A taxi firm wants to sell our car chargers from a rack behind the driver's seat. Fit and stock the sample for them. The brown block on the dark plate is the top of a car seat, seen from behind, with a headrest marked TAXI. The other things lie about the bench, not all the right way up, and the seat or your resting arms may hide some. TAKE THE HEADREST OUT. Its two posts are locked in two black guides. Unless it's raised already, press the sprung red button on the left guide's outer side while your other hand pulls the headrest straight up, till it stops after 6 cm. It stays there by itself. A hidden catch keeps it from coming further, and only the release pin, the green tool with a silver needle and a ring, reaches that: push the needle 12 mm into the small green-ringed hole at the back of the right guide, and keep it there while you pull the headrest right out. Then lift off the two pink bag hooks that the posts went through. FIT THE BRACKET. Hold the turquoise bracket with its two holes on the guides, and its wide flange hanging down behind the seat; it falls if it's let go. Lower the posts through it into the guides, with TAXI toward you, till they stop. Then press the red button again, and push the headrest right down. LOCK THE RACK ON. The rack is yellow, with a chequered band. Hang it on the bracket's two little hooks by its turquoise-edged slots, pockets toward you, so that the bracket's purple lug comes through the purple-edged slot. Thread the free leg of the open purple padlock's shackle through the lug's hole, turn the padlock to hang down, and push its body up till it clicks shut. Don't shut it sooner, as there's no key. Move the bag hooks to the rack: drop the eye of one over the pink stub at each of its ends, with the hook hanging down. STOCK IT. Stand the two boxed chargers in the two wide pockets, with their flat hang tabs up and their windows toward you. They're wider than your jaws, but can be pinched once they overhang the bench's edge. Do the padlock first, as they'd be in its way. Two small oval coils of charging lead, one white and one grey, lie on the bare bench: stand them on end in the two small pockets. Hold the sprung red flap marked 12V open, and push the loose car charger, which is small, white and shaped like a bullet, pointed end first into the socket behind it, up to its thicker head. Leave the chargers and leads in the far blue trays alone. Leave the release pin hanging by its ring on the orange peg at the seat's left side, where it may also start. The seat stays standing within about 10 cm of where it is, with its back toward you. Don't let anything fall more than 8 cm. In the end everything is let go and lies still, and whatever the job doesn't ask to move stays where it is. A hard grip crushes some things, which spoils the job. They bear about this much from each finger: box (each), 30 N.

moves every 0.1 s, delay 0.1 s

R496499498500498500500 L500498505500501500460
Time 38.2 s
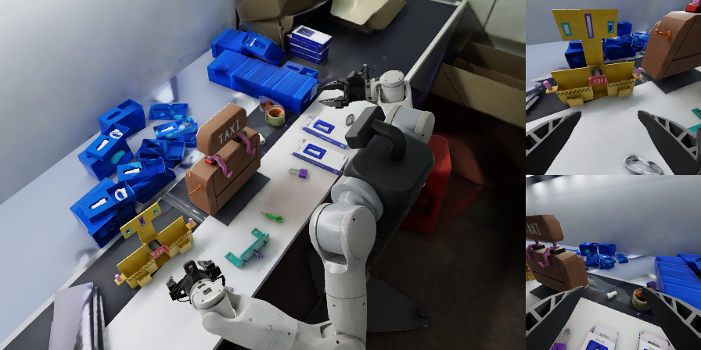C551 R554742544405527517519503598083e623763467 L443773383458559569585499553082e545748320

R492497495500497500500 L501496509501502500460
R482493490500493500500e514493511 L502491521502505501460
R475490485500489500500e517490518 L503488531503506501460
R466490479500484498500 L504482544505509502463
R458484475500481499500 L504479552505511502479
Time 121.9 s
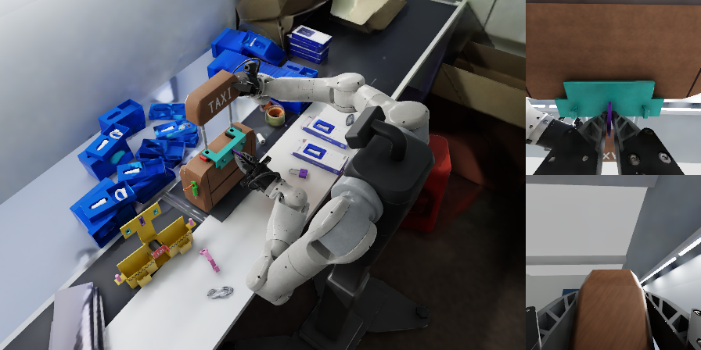C551 R469693499453439437418503558060e572716515 L476748480424470557440501420004e505756367

Re501506498
hold
hold
hold
R499502500
R499504500
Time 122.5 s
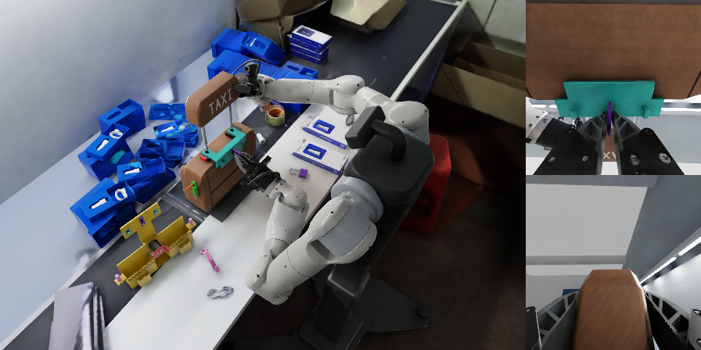C551 R469694499453439437419503558060e572718515 L476748480424470557440501420004e504756367

R500506499
R500508499
R500510499
R500510500
R500507500
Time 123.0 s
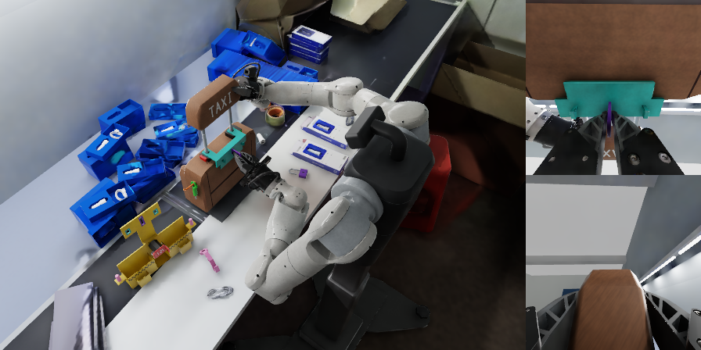C551 R469697499453439437418503558060e571719514 L476748480424470557440501420004e504756367

R499508500e500509497
R499511500e499511495
R499509500
R499511498
R499514497
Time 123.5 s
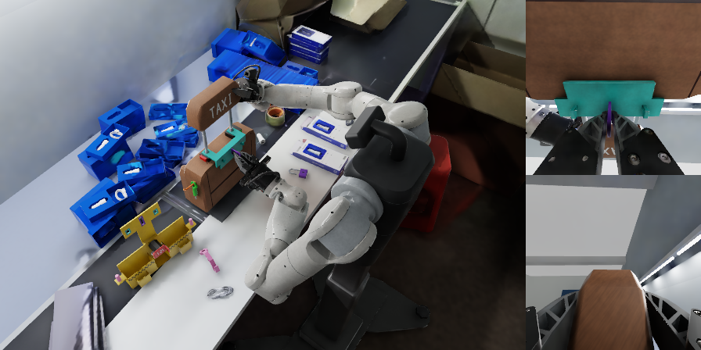C551 R469699500453437437419503558060e571722512 L475748480424470557440501420004e504756367

R499513497
R499516496
R499518495
R498517495502500497490
R498518494502499497490 L501502499
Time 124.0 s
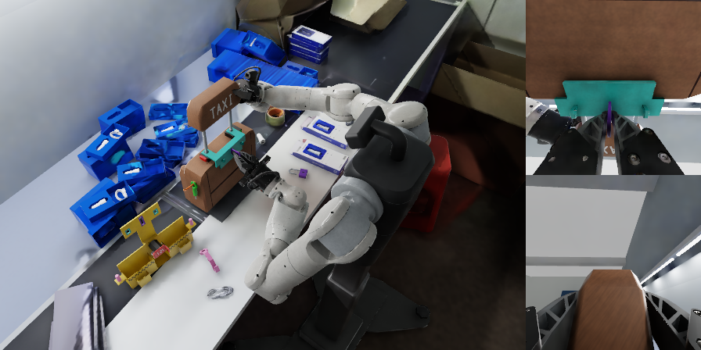C551 R468702500453437438419503559060e570723511 L475748480424470557440501420004e504756367

R500516495e498510494 L501502499
R500512497e498510494 L501502500
R501508499 L501502500
R501505498
R500505498
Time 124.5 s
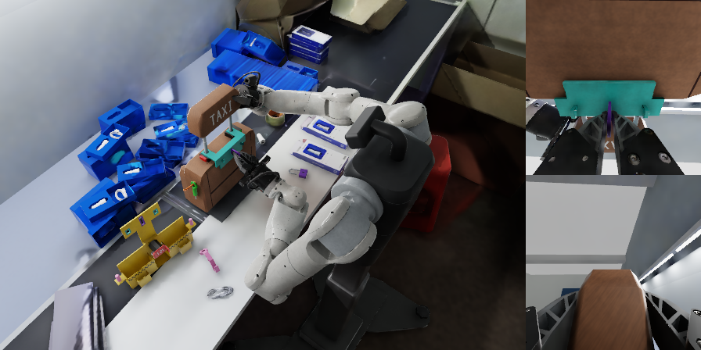C551 R468706499453438437419503558060e569726509 L475748480424469557440501420004e504756367

R500505498
R500505498
R500505498
R500505498
R500505498
R500505498
R500505498500500499523 L501502500500500500514
R500505498500500499523 L501502500500500500514
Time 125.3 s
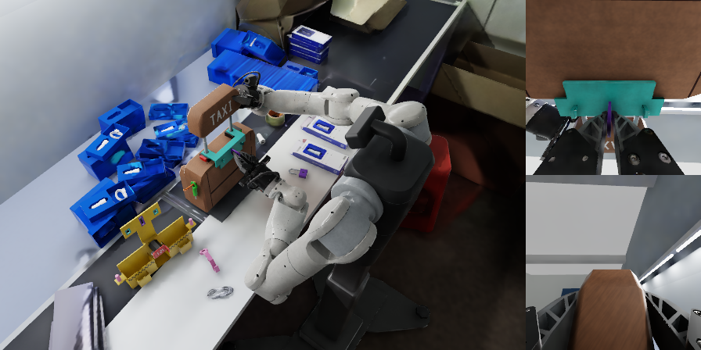C551 R468706499453438437419503558063e569726509 L475748480424470557440501420006e504756367

R500504498501499499519 L501501500500500500510
R500502499 L500498500
L500498500
hold
hold
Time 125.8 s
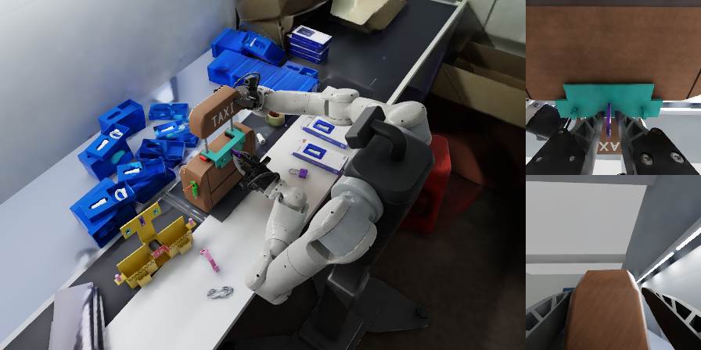C551 R468707499453439437418503558082e569725510 L475749480424470557440500420016e504756366

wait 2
R500500500501500499500 L502500499499500499500
R500500500502500499500 L504501498498500498500
R502500501507501495500 L511506491495500494500
R502501501513501491500 L517510486492500490500
R504499501520501487500 L520510486493500489500
R503500499525500484500 L520508486494500490500
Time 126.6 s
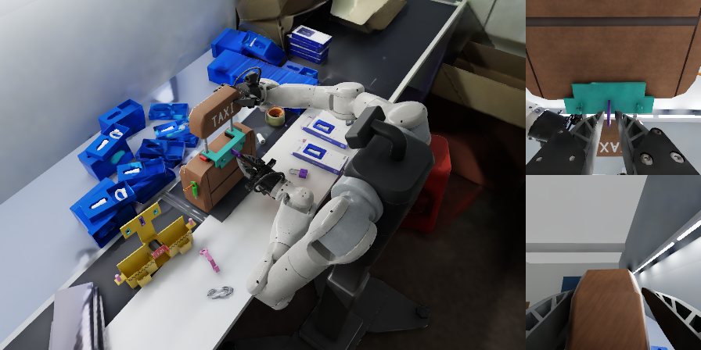C551 R468708498445459428420504559082e574719514 L481751475421484559440500420016e506757362

R503499499527500483500e519467516 L515506488497500492500
R501499497527500483500e513468512 L510503489501500494500e515507488
R499497496526500484500 L504500487506499490500e519508486
R496500494527500483500 L500499484509498485500
R496501493524500484500 L495494484512497479500
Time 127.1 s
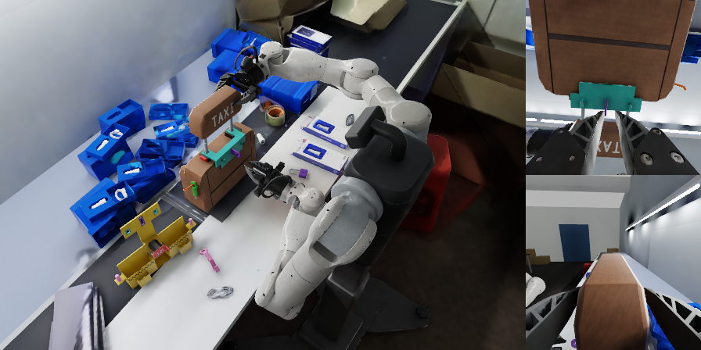C551 R468711497441517421420502560082e580703520 L485752469418496558443516420016e512759357

R495499493520500486500 L491492483515496474500
R496501495514500490500 L488489485517496473500e522508489
R497499497510500494500e494491497 L486491487516497473500e525509491
R499501500506501497500 L485492490517497472500
R499497498 L484490492517497473500
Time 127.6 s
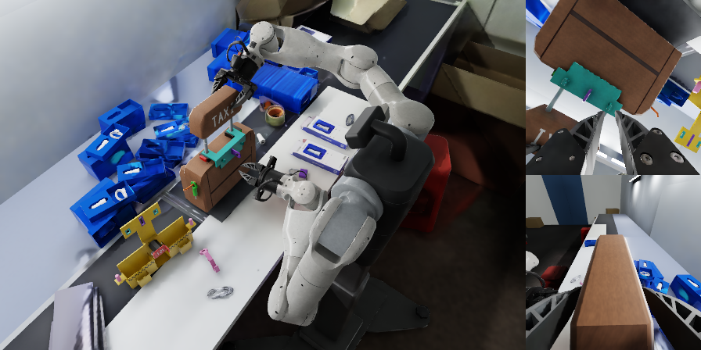C551 R467711494446544428420500561082e576693520 L479749462420523555468562428016e520762353

L484490494517498473500
R500501502 L484491495516498473500e512506506
R500501502 L482491496516498473500e513507511
L482493497516498473500
L481493497516497473500
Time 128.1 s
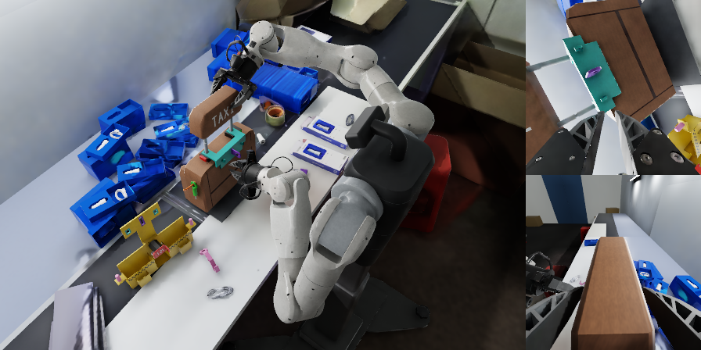C551 R467711494446544429421500561082e576693519 L471746460436544563510586450016e524764357

L480494498515498472500
L479496500515498472500
L478497501515498473500
L480499502514498472500e487497515
L479500503514498471500e482494511
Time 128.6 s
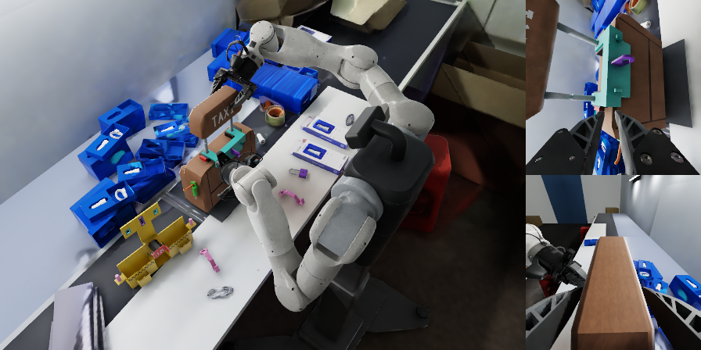C551 R467711494445544429421500561082e576693520 L463744461462553576557578475016e523765368

L478501504513498472500
L479503505513498471500
L481504507513499471500e484493508
L481506507513499470500e481492502
L480509505510498471500
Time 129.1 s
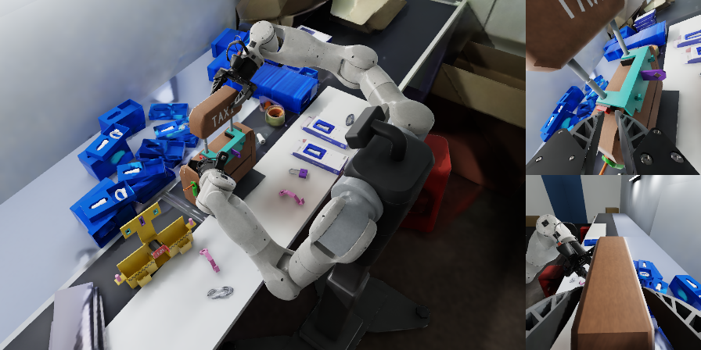C551 R467711494445544429421500561082e576693520 L454745465488546588591541491016e516762374

L482509508510498471500
Re500494500 L487507509509499476500e488494504
Re500494500 L489507507507499480500e488494495
L491508503503499487500
L495505502502499492500
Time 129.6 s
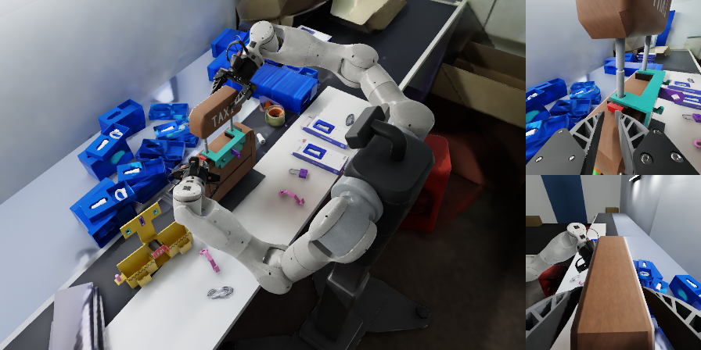C551 R467711495445544429421500561082e576692520 L447748468503535594600503496016e510759377

L497501501501499496500
Le497499493
Le497499492
hold
hold
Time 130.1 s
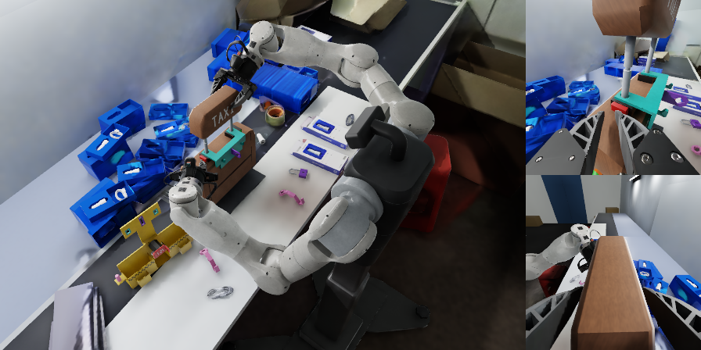C551 R467711494446544429421500561082e576692519 L447748469503534594600500496016e509759376

hold
hold
R500500500500500500460
R500500500500500500460
R500500500500500500460
R501500500500500499460
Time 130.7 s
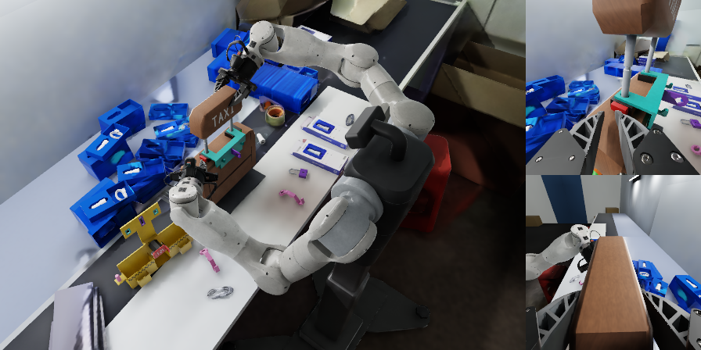C551 R467711494445544429421500561061e576691519 L447748469503534594600500497016e509759376

R500500500500500499460
R500500500500500500460
hold
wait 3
L501500502500500500484
L502499503500500500484
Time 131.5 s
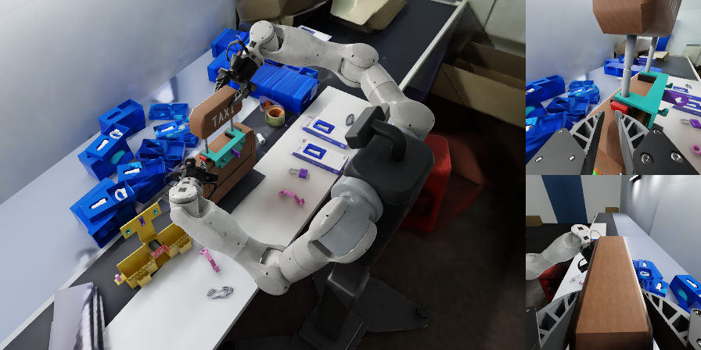C551 R467711494446545429421500561061e576691519 L447749469503534594600500497005e509759375

L502499503500500500495
L503499504e497499491
L503499505e496498490
L503500504
L502499503
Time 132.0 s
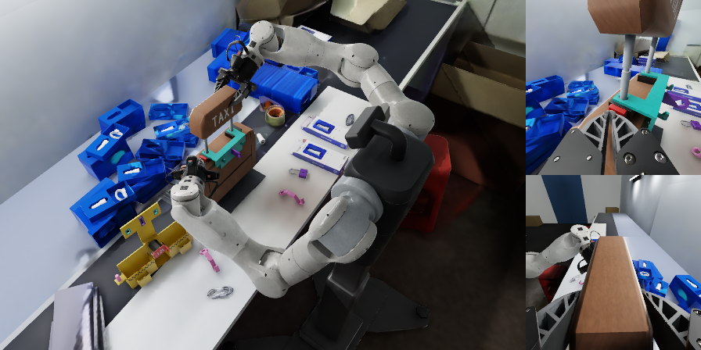C551 R467711494446545429421500561061e576691519 L448749471503535594600499497000e508758374

L502499503
L503499505
L503499505e498499495
L503499504e498499494
L505499504
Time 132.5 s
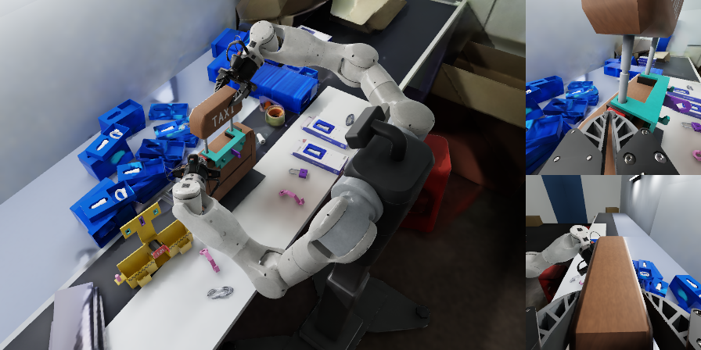C551 R467711494446544429421500561061e576691519 L448748472503535594600500497000e508758373

L505499505
L505499505
L505499504
L500500500500500500500
hold
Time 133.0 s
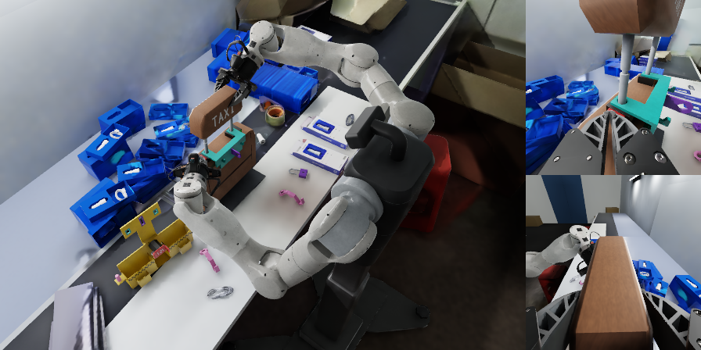C551 R467711494446544429421500561061e577691520 L448749472502535594600500498000e508758373

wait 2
L501500501
R499500499 L502500502
L502500502
L502499502
R499502500 L502499502
R499504500 L502499502
R500508500 L502499502
R500511500 L502499502
R501514500 L502499501
R501518500 L502499501
R501521501 L501499500
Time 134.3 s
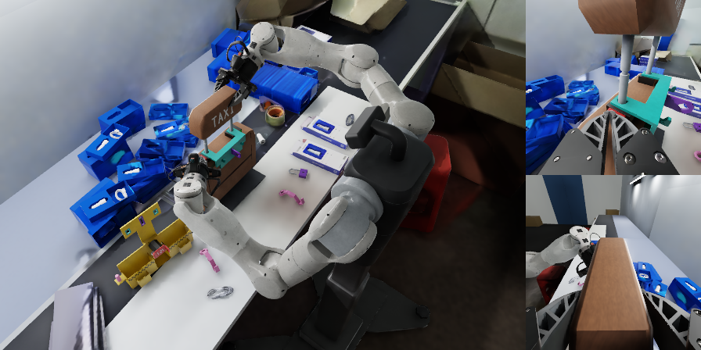C551 R466711494445542428420498560061e577692520 L448749472502535594600500498000e508758373

R500500500500500500490 L500500500
R500500500
R500497500
R500497500
R500497500
R500497500
R500497500
R500498500
R500499500
R500502500
R500504500
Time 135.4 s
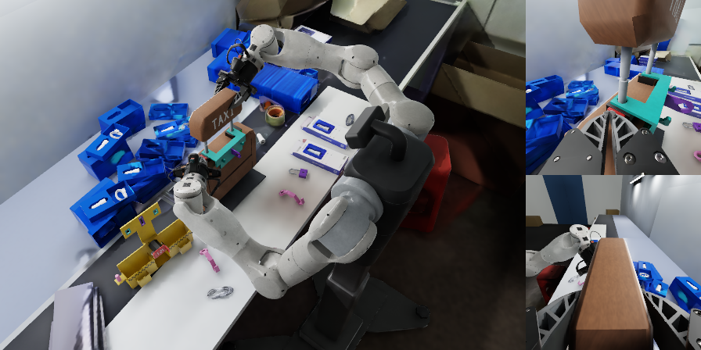C551 R466713494445543428420498560060e577693520 L448749473502535594600500498000e508758373

R500507501
R500511501
R500514501
R500518501
R500521501
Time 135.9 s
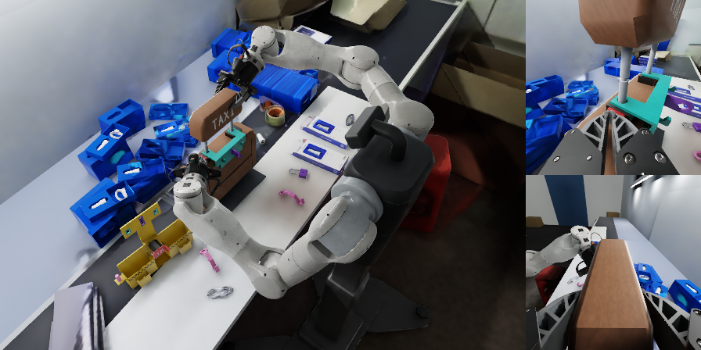C551 R466714494444541428420497560060e578694520 L448749473502535594600500498000e508758373

R500522501501501497490
R500519501
R501522501
R501524501501500497490
R501520502
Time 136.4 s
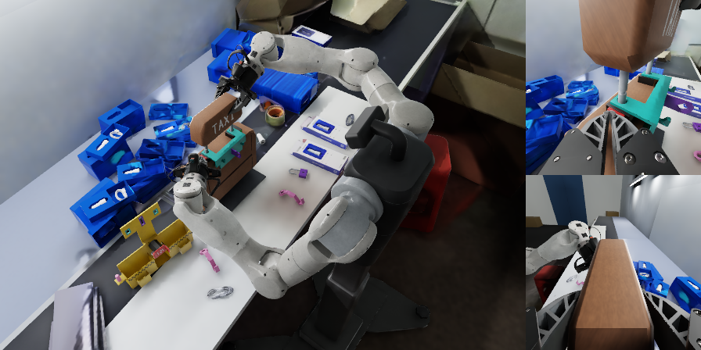C551 R466718494444540428420497560061e578696520 L448749473502535594600500498000e508758373

R501522502501500497490
R501519501
R501515501
R501514501
R501511501
